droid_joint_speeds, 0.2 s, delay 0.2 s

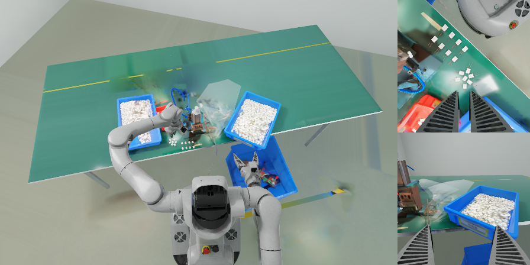R joints -129 2 8 -163 4 -16 6, 332 -256 172, 92 1 -38, 2 -100 2, 119. L joints -49 47 111 -108 3 23 -77, 525 197 118, 11 14 -98, -79 62 0, 20. Camera -187 48 1417, 48 -2 -87, -5 -100 -1

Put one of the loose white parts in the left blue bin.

[0.00, 0.00, 0.00, 0.00, 0.00, 0.00, 0.00, 0.01, -0.20, -0.07, 0.27, 0.01, -0.19, 0.00, 0.16, 0.83]
